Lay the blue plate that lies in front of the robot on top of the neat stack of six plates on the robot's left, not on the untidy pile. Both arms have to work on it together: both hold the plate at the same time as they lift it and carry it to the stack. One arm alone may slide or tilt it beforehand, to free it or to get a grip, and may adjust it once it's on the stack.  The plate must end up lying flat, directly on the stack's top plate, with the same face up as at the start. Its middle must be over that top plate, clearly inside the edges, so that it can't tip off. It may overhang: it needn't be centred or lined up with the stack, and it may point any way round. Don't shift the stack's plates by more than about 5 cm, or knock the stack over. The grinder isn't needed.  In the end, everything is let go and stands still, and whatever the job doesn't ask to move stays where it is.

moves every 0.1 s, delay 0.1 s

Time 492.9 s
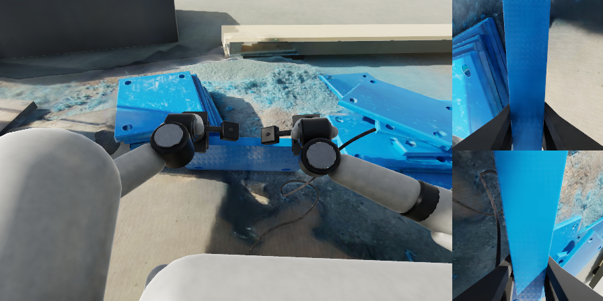C545 R559612361524584549502449586025e604572277 L487612362510587548498549413025e426577273

Re495492495 L497499502e504490493
Re495492495 L497499501e504489494
Re496493496 L497499501e504491494
Re495493495 L497500501e504490493
Re495492495 L497499501e504489494
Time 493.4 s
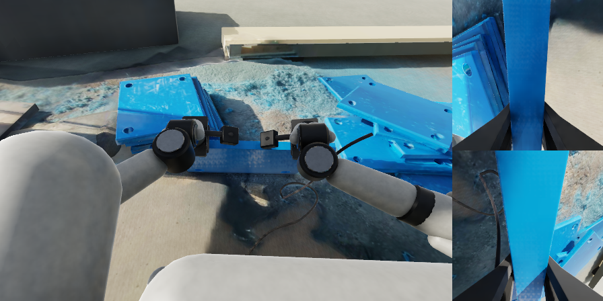C546 R558612363524584549501449586025e603571278 L486613364510587549498550413025e426576274

Re496493496 L497499501e503490495
Re495493495 L498500500e504490494
Re494492494 L498500500e505490493
Re494492494 L497500500e505489493
Re495493495 L497500501e505490494
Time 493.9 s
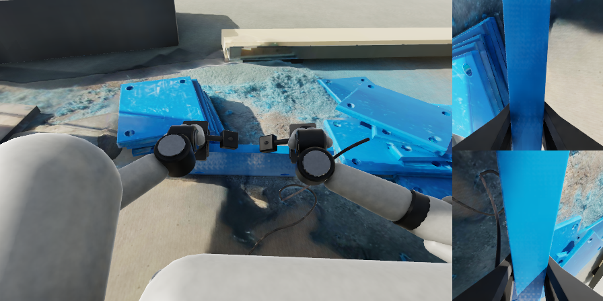C547 R557617364523584549500450586025e603575279 L486618365509587549499550413025e427579273

Re495493495 L498499501e504490495
Re496494496 L497500501e504492495
Re495494495 L497501500e504491495
Re495493496 L498500500e504491495
Re496494496 L498500500e503492496
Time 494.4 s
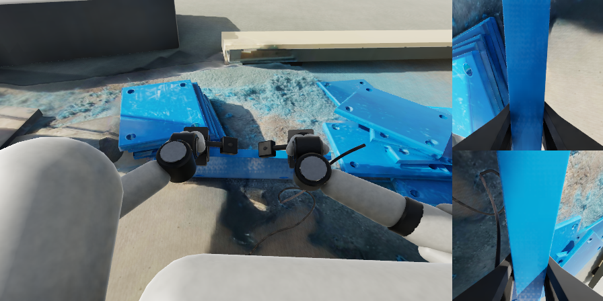C546 R557621361524584549500450586025e600576274 L485622362509586549499550413025e427580269

Re495494496 L498501500e504491495
Re494493495 L498501500e505490495
Re494492495 L498499500e505489495
Re495493496 L498500500e504491495
Re494493495 L498501500e505490495
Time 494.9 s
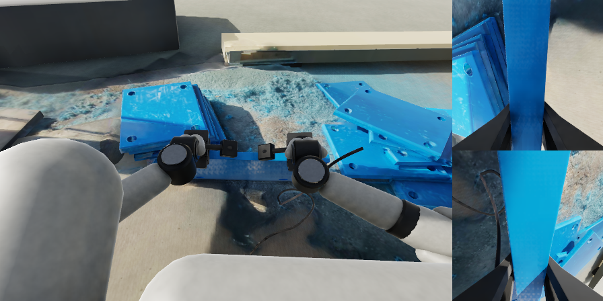C546 R557625361524584549501450586025e599579273 L485625362510586549498550413025e427582269

Re494493495 L498500500e504490495
Re495494496 L498500500e504491496
Re494493495 Le505491495
Re494493496 Le504490496
Re495494496 L498501500e504491496
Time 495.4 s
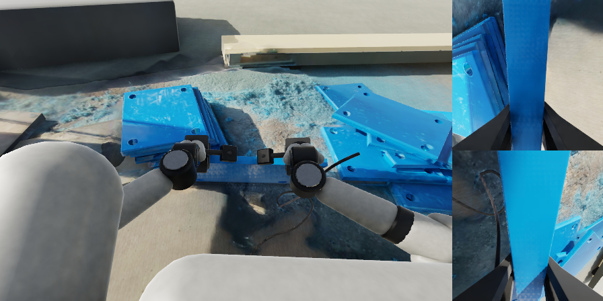C546 R558626359524584548502450586025e598578269 L486626361510586549497550413025e428580268

Re494494496 L498501500e504491496
Re494493496 Le504491496
Re495494497 Le504492496
Re494493496 Le504491496
Re495493496 Le504491497
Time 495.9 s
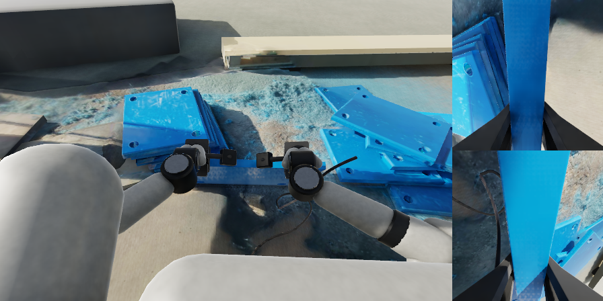C546 R558635361524584549501450586025e599585272 L487635362509586549498550413025e431587268

Re495494497 Le503492497
Re494494496 Le504492497
Re493493496 Le505490496
Re494492496 Le505490496
Re494493496 Le504491497
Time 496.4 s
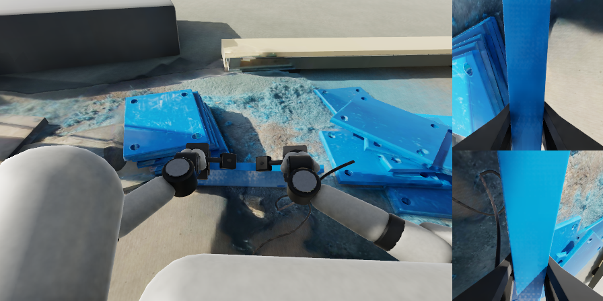C547 R559639361524584549501450586025e598587271 L487639362509586549498550413025e433589267

Re494493496 Le505490496
Re494492496 Le505490497
Re495493497 Le504492497
Re494493496 Le505491497
Re494493496 Le505491497
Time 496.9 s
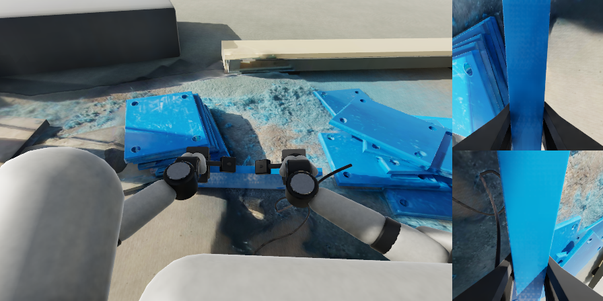C546 R560642360524584549501450586025e598588269 L488642361509586549498550413025e435589265

Re494494497 Le504492498
Re494493496 Le505491497
Re493492496 Le506490497
Re493491496 Le506489497
R499501498e494493496 Le505491497
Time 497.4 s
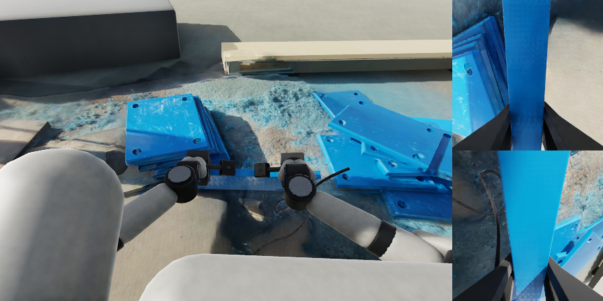C546 R554644361524584549501449586025e590588269 L482644363510586549498550413025e430589267

Re494493497 Le505491498
Re495494497 Le504492498
Re494493497 Le505492498
Re494492497 Le505491498
Re494493497 Le505492498
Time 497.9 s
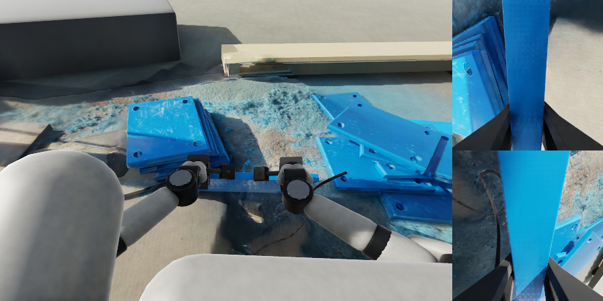C546 R556648364523584549500449586025e592590271 L484649364509587549499550413025e434591267

Re493493497 Le506491498
R499501498e493492497 Le506491498
R499501498e494493497 Le505492498
Re493493497 Le506492498
Re494493497 Le505492498
